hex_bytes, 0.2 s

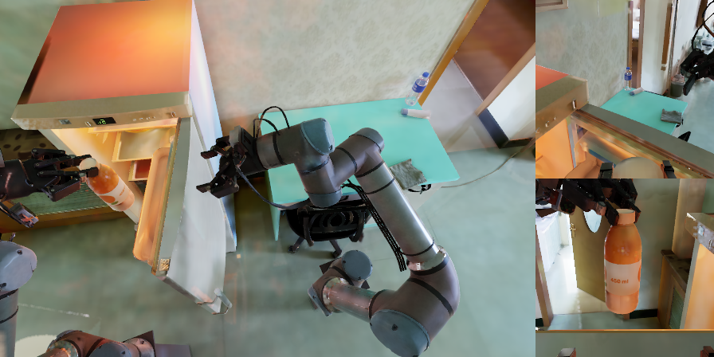R -162 604 369, -89 46 -1, -1 -1 100, 88. L -402 554 354, 70 48 54, 61 0 -79, 37. Camera 1331, 0 86 50, 100 0 0

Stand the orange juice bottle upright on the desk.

A3A7EF80A8008008000019E38B3863809800801FF6
